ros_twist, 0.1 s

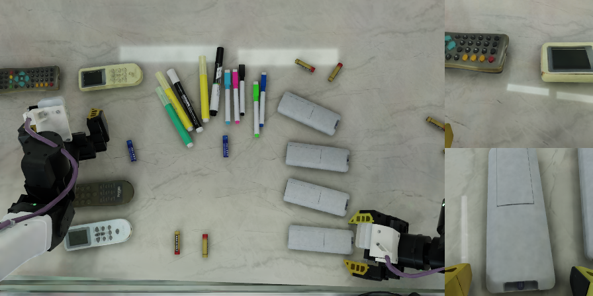R 136 -233 17, 12 75 -65, 98 -18 -2, 65. L 370 305 50, 83 16 -53, 17 -98 -4, 93. Camera 151 -1 847, 20 1 -98, 0 -100 -1

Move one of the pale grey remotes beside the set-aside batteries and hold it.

right_twist: {linear: {x: 0.000, y: 0.000, z: 0.000}, angular: {x: 0.00, y: 0.00, z: 0.00}}
right_gripper: {position: 0.066}
left_twist: {linear: {x: 0.000, y: 0.000, z: 0.000}, angular: {x: 0.00, y: 0.00, z: 0.00}}
left_gripper: {position: 0.093}
